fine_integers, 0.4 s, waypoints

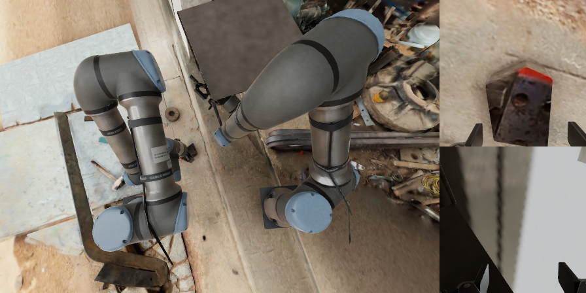R 554 35 451, 52 69 50, -77 63 -7, 75. L 313 131 52, 13 -20 -97, 84 54 0, 88. Camera 81 -1 1054, 24 -5 -97, -7 -100 4
55355,3489,45089,-5226,9452,7591,7468,31317,13051,5152,13967,25715,-1683,8750

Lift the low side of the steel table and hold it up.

55262,3662,45803,-5242,9441,7585,6128,31167,13050,4485,13882,25757,-1673,8754
